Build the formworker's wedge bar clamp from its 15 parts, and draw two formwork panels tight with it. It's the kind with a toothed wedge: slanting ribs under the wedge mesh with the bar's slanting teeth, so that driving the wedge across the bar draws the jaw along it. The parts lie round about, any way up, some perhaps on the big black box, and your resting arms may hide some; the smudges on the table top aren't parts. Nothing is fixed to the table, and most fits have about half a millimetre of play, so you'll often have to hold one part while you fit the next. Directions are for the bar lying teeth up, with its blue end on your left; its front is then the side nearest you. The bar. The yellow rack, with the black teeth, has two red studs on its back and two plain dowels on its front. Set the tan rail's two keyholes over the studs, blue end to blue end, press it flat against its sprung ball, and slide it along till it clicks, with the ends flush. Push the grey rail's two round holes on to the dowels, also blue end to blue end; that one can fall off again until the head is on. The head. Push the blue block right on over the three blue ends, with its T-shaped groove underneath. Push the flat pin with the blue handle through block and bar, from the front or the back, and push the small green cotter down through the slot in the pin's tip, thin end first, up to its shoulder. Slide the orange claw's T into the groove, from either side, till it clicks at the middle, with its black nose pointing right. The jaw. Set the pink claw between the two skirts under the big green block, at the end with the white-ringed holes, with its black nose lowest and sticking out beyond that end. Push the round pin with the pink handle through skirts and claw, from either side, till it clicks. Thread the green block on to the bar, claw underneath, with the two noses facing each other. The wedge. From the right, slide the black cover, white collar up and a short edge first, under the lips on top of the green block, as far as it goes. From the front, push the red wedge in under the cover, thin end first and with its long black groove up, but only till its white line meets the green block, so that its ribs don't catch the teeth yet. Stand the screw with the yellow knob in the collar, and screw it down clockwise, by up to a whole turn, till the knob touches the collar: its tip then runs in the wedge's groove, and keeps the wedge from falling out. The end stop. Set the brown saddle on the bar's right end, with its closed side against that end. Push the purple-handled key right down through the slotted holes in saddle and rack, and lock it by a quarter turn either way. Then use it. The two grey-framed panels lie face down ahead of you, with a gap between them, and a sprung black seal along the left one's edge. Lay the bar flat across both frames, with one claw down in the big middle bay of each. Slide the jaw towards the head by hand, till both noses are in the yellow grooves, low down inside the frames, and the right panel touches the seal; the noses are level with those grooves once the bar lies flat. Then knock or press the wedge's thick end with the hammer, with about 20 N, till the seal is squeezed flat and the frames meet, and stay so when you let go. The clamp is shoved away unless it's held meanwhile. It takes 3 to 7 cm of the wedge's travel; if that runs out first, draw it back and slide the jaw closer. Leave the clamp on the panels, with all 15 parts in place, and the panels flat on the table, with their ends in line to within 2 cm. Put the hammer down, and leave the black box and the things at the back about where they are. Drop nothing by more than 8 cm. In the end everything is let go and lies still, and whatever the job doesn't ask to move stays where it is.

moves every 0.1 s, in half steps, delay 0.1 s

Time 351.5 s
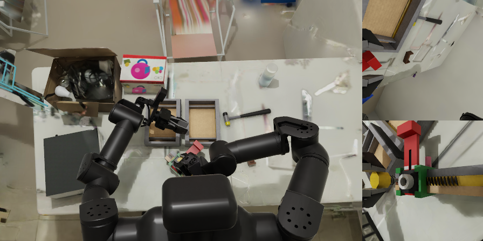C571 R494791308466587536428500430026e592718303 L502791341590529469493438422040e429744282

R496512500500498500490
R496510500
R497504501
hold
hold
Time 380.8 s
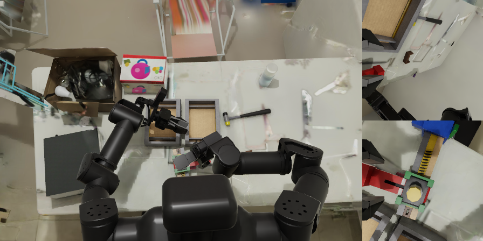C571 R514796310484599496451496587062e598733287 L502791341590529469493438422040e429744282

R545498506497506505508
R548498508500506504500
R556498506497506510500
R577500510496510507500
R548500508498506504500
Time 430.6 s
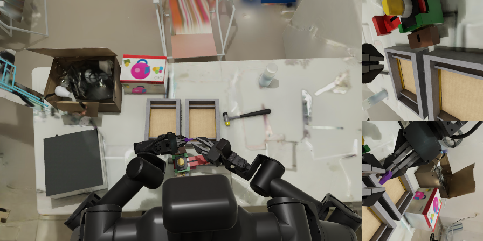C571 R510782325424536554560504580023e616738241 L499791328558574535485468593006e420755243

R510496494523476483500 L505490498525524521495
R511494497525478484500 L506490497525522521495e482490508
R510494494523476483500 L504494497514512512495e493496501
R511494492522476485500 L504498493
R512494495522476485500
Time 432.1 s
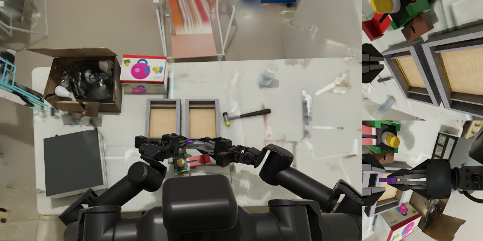C571 R512781322415542533509451586023e622731251 L500789327552575540508449586006e415753246

R489504503
R495502502
hold
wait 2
R488506505
R482510508
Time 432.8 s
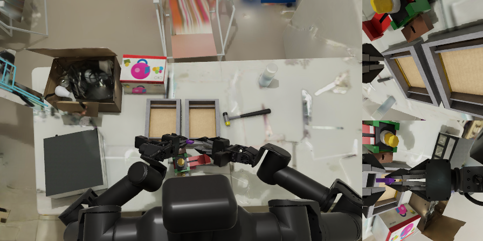C571 R511781323415542533508450586023e620732251 L500789327552575540508449586006e415753246

R480510507
R485508506
R492504502
R494504503
R491506504
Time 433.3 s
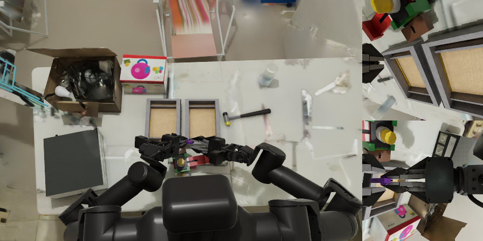C571 R507783324415542533508450586023e617736253 L500789327552575540508449586006e415753246

R488506505
R488504505
R489504503
R495502502500498500477
R499502502500498500477
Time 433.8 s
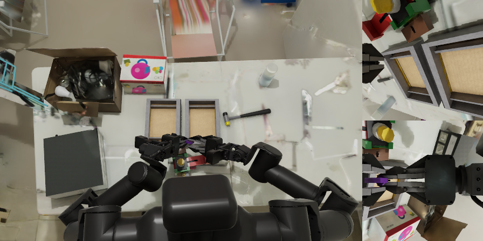C571 R505785325415542533508450586023e615738253 L500789327552575540508449586006e415753246

R499500502502500501488
R500500500500500500493
R500500500500500500493
R500500500500500500493
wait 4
L500500500501500498515
L500500500501500498515
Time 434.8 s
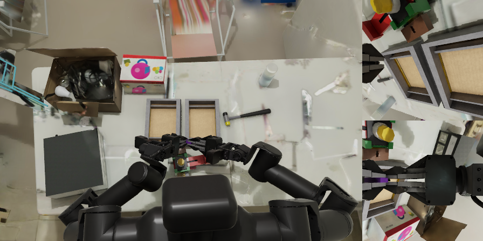C571 R504785325415542532508450586008e615738254 L500789328552575540508449586007e415753246

L500502500500500500512
hold
hold
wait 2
L479470484
L458440468
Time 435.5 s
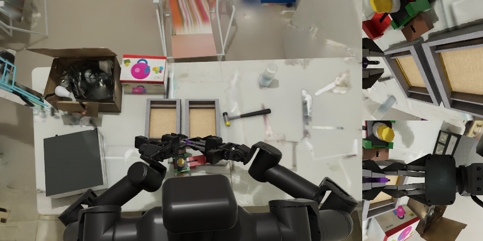C571 R504785325415542532508450586008e615738254 L500789328553575540508449585019e414753246

L469454481
L489486494
hold
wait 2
R496502498502492492493 L470492497
R495504497507482483493 L441484495
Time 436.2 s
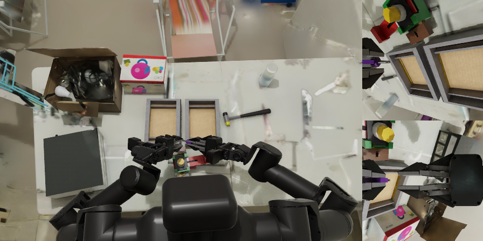C571 R504785325415543531506450586008e615738254 L494781323553575540508449586019e408749243

R492498502508482486493 L439484499
R492498502508482486493 L440484497
R491500500509478484493 L435482494
R492498502508482486493 L441484500
R492498502508482486493 L441484500e469464469
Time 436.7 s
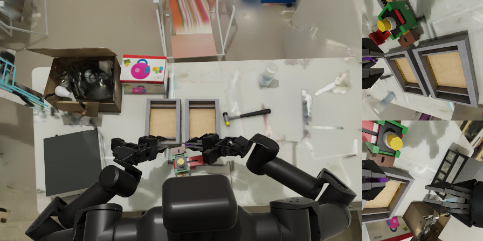C571 R503786324418554519483446582008e614737261 L479777322553575540508449586019e396739237

R491500500509480484493 L434482496e465458463
R492498502508482486493 L440484497
R490500501509480484493 L469492499
R488502500510474478493 L491498500
R488500500511472476493
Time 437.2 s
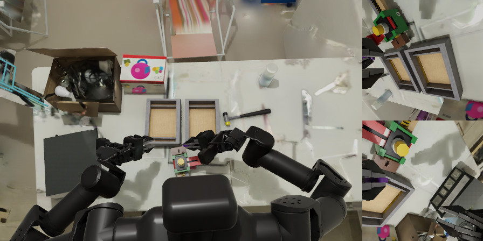C571 R501788323425566508460445573008e611736268 L468774322553575540508449586019e390732231

R487498502512472477493
R487500502512472477493
R487500502511470479493
R487500502510470478493
R489500503511472476493
